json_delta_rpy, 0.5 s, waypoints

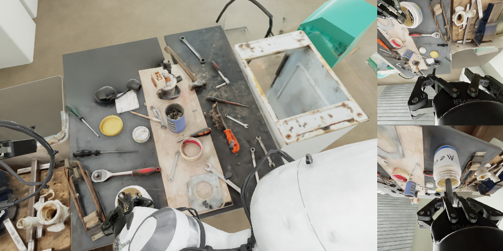R 246 165 184, 66 27 -70, -37 93 0, 24. L 349 358 382, 47 -1 -88, 0 100 0, 88. Camera 117 8 843, 46 -6 -89, -12 -99 0

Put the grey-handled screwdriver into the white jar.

{"right": {"position": {"x": 9.2, "y": 1.4, "z": -14.3}, "rotation": {"roll": 1.3, "pitch": -3.6, "yaw": -1.2}, "grip": 0.01}}
